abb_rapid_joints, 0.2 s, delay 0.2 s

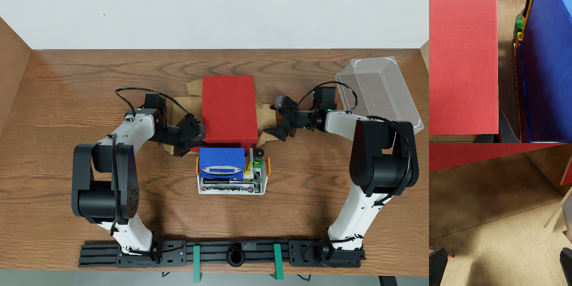R joints -1 123 67 -8 -56 -59, 431 -128 41, 29 82 -49, 94 -33 0, 92. L joints -3 109 64 -44 58 86, 321 97 94, -1 -84 -54, -100 -1 3, 2. Camera 32 53 820, 37 2 -93, 0 -100 -2
T_ROB_R: MoveAbsJ [-1.5,123.0,67.2,-8.3,-56.4,-58.7], vmax, fine, tool0;
T_ROB_R: g_MoveTo 92.3;
T_ROB_L: MoveAbsJ [-3.2,108.9,64.1,-43.9,57.7,85.6], vmax, fine, tool0;
T_ROB_L: g_MoveTo 2.5;

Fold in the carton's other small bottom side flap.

T_ROB_R: MoveAbsJ [-0.2,124.2,68.1,-7.3,-54.8,-57.1], vmax, fine, tool0;
T_ROB_R: g_MoveTo 91.6;
T_ROB_L: MoveAbsJ [-3.4,109.0,63.9,-43.8,55.5,85.4], vmax, fine, tool0;
T_ROB_L: g_MoveTo 0.0;
